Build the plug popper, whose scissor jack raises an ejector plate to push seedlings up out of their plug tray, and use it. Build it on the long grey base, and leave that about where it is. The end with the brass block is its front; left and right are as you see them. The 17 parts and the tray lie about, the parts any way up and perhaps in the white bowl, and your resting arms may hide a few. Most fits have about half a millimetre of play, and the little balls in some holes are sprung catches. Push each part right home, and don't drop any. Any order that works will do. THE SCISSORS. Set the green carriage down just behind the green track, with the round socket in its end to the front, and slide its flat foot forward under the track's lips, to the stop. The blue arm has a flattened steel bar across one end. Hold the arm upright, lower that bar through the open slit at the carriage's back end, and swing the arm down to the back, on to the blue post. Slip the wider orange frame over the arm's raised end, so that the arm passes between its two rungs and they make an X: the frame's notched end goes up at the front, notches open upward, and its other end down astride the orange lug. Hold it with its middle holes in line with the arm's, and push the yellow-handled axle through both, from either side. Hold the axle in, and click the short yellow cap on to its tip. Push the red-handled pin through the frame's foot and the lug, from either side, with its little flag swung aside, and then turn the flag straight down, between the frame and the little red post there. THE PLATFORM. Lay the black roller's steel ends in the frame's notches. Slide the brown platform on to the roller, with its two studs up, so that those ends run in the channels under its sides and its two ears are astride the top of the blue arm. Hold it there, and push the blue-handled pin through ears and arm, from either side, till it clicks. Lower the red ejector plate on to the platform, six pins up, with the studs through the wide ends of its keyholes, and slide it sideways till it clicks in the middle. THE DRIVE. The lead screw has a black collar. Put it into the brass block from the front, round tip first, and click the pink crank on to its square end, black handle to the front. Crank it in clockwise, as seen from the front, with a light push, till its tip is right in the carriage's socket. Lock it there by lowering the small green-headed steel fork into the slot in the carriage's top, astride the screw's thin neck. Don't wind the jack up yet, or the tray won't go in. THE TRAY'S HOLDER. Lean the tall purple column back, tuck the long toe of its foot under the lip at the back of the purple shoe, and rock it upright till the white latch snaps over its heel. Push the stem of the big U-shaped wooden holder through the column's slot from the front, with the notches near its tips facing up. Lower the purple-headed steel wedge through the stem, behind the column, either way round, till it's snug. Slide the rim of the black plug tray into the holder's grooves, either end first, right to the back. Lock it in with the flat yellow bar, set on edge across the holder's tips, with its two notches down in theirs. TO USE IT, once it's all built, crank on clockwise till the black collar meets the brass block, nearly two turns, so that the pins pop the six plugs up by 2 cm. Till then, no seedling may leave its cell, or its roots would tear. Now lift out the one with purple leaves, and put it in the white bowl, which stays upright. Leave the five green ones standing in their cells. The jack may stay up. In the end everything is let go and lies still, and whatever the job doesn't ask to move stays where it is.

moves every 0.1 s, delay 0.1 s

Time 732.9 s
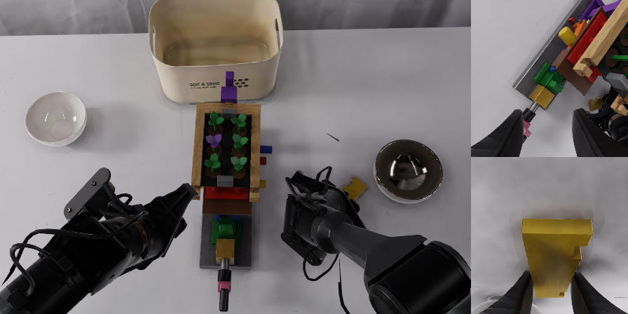C563 R548741349542579545427499568029 L475685316521588543570456557037

R500500500500500500471
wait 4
R500485500
R500470499
R497466496503504507490
R495467493506509514490
R493475490508512519490
R492482487508513521490
